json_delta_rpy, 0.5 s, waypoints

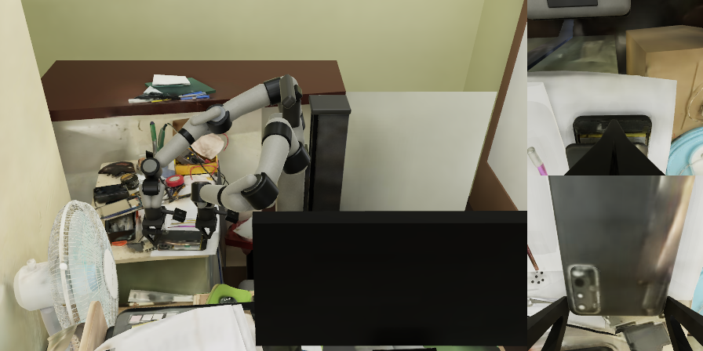R 497 142 32, 0 -1 -100, 1 100 -1, 76. L 317 155 37, 0 1 -100, 3 100 1, 0. Base. Camera 146 1550 1245, -1 -83 -56, -100 2 0

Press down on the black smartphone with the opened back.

{"right": {"position": {"x": 3.2, "y": 6.4, "z": 4.4}, "rotation": {"roll": 0.8, "pitch": -0.5, "yaw": -0.4}, "grip": 0.73}, "left": {"position": {"x": 1.7, "y": -0.7, "z": -5.6}, "rotation": {"roll": 0.1, "pitch": 0.4, "yaw": 0.0}}}
